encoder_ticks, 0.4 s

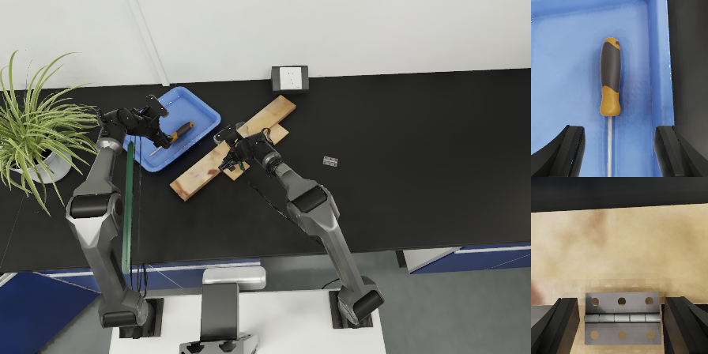R joints 31 142 -118 15 43 -22, 490 39 43, 36 39 -85, 72 -70 -1, 48. L joints 2 126 -109 -19 52 60, 545 262 129, 48 -23 -85, -71 -67 -22, 46. Camera -83 -50 968, 47 -2 -88, -4 -100 0
2396,3664,702,2215,2541,1797,48,2074,3481,813,1833,2644,2731,46

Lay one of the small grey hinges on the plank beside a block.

2404,3642,697,2248,2505,1788,38,2074,3481,813,1833,2644,2731,46
